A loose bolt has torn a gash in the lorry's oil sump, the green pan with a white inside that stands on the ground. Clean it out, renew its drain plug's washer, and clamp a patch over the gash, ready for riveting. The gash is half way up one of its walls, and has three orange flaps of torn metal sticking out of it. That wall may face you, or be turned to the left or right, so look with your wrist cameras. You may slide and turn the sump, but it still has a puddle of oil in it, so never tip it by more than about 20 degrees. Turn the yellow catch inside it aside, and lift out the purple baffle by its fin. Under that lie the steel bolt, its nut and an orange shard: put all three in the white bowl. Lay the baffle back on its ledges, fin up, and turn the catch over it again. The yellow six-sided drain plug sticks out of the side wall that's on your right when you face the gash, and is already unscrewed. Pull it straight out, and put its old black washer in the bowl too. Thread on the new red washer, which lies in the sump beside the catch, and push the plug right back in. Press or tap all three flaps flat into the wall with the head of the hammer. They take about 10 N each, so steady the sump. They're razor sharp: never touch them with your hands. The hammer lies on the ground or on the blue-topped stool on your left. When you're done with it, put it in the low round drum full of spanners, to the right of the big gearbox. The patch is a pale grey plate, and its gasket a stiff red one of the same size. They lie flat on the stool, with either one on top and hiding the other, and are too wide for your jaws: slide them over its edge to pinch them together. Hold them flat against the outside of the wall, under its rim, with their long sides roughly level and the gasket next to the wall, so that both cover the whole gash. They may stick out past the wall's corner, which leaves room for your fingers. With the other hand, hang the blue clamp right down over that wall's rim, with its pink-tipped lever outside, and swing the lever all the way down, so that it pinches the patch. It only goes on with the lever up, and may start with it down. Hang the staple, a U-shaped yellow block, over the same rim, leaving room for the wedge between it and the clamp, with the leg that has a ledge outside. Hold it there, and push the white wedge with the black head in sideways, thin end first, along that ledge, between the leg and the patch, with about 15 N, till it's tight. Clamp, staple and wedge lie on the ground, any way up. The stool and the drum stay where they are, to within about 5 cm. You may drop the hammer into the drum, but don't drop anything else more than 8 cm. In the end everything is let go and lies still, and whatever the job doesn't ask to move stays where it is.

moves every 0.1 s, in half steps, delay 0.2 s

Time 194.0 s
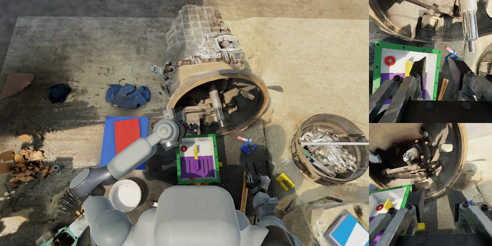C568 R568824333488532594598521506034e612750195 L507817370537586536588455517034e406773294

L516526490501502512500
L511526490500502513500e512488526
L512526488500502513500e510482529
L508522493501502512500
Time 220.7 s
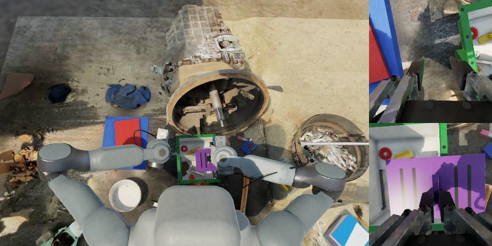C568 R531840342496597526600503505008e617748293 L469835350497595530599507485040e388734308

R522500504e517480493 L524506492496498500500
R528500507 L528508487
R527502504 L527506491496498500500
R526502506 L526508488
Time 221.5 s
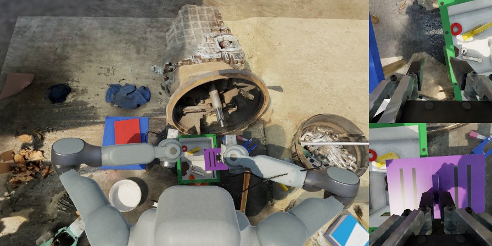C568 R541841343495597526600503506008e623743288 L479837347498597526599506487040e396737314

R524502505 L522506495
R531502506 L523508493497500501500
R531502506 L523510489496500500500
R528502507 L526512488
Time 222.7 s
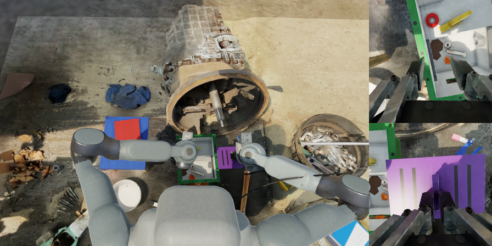C568 R557842346495597526600503506008e630736279 L494842341498598519599504487040e411737323

R531502506 L521512493
R528502507e507478495 L521514488497502501500
R524502505e505480498 L517514488
R513500504 L513512491498502499500e518494509
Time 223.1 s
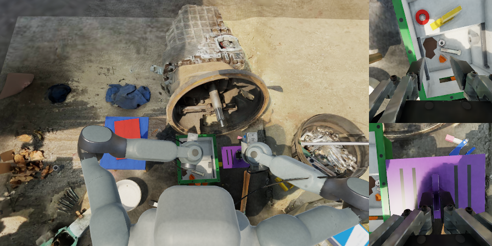C568 R562843347495597526600503506008e632733277 L499843340498599517599504485040e416737326

L514512489e518492509
L512510494497502501500
L512510493
L512510494
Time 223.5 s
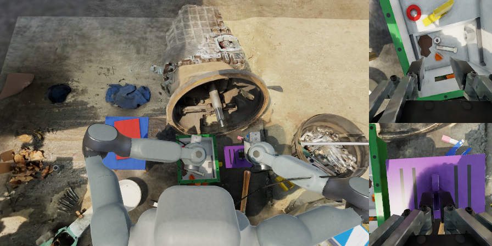C568 R564843347496597526600503506008e632731277 L503846338499599515598504483040e420737327

Re500488509 L511510492498502499500
Re499486511 L508510493
L507508495
L508508493
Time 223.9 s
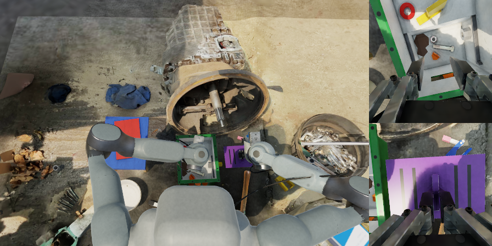C568 R564843347496597526600503506008e632730277 L505847337499599515598504482040e422738327

L507508495500502500500
L507508495
L508508493
L506508492498502499500
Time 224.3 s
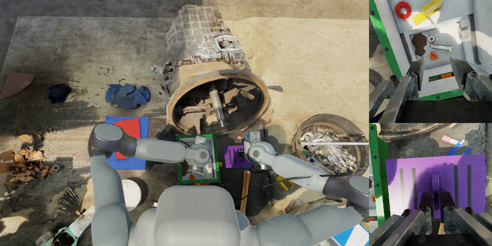C568 R564843347495597526600503506008e632730278 L506847337499599515598504481040e423739328

Re499488511 L505508494
Re499486511 L505508494
L508508493
L508508493497502501500
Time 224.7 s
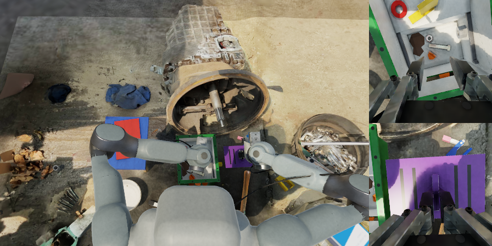C568 R564843347495596526600503506008e632729279 L508848336500599514598503481040e425739328

L507508495
L502506496
L500504496
L499504497
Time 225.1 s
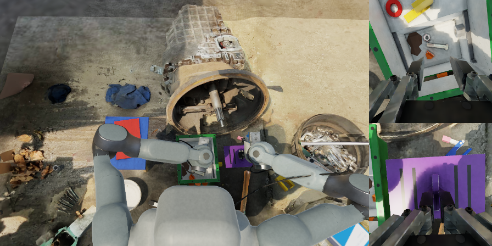C568 R564843347495597526600503506008e632728279 L509849335500599513598503480040e426740328

L499504497
L500504496
L500504496
hold
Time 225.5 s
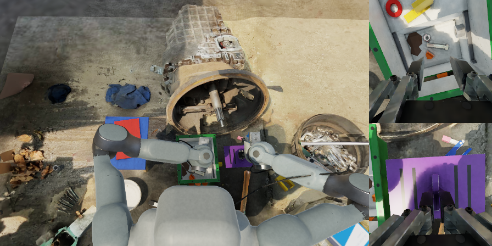C568 R564843347495597526600503506008e632728279 L509849335499599513598503480040e426740328

hold
hold
hold
L496512498498492499486
L495522496498484499486
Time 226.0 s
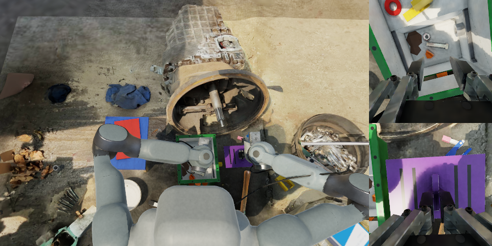C568 R564843347495597526600503506008e632728279 L509850335499599513598503480040e426741328

L492528494496482500490
L494526495496484500500
L495524497498482499500
L495526496496482498500
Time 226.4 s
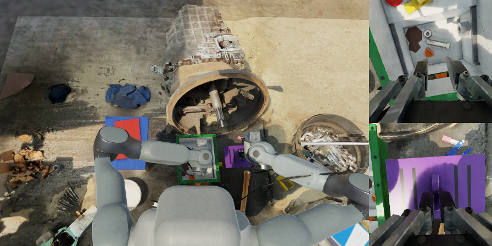C568 R564843347495597526600503506008e632728279 L508855334498599511600503491026e426745326

L496528494496482500500e497534483
L494526499497482501500e497534483
L494526495496482500500
L492526498496480500500
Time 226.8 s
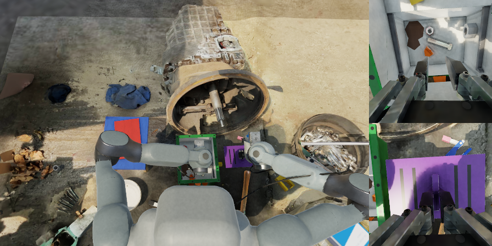C568 R564843347495597526600503506008e632728279 L508860333498600508600502503026e426750324

L493526497496480498500
L495526497498484499500
L493524497497484501500
L495520496496486500500e497528483
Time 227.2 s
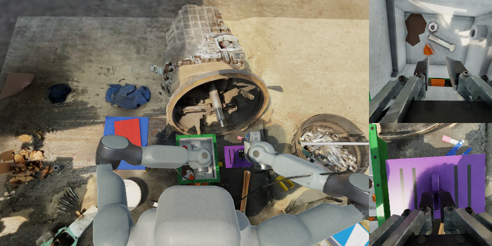C568 R564843347495597526600503506008e632728279 L506866332497600506599502516026e426755321

L499516497496488498500e496528480
L495516497498488499500
L494516499497488501500
L496514500497490501500
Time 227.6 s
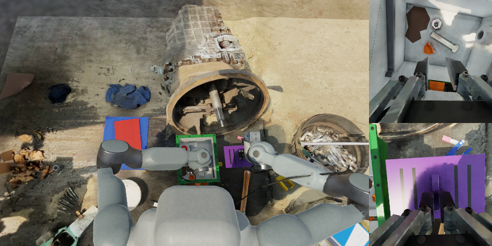C568 R564843347495597526600503506008e632728279 L506869331497600503597502525026e426759318

L499510502500492500500
L501508498500494500500
L499508497498494499500
L500508500498494499500e495516487
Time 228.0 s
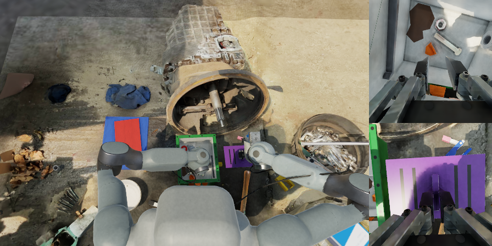C568 R564843347495597526600503506008e632728279 L505872331496600502595503531026e426761317

L497508501498492499500e495516487
L496510498498492499500
L496510500500492500500
L496510498498492499500
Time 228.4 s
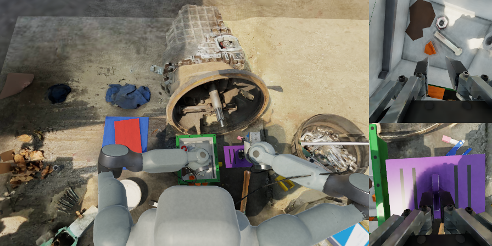C568 R564843347495597526600503506008e632728279 L505874330497600501594503534026e426763315

L496508498498494499500
L496508500499494502500
L496508500499492502500
L499508497498492499500
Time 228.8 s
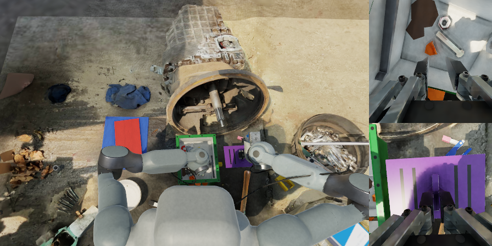C568 R564843347495597526600503506008e632728279 L504876330496600500592503539026e425764314

L500506500
L497504501
Le497508492
Le497508492
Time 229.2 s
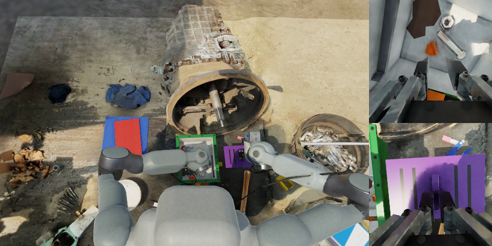C568 R564843347495597526600503506008e632728279 L504877330497600500591503541026e426765314

hold
hold
hold
L499508502
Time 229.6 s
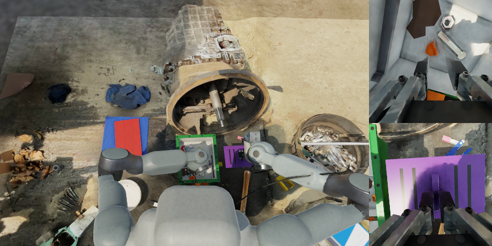C568 R564843347495597526600503506008e632728279 L504877330497600500591503542026e425766313

L499516502
L501520498
L501518498
L499518497
L499516497
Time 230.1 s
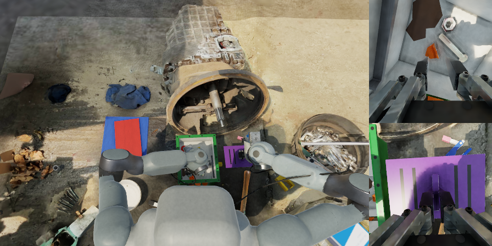C568 R564843347495597526600503506008e632728279 L504880330497600500591503542026e426767312

L502514496
L504512497
L501512498
L501512498e503514488
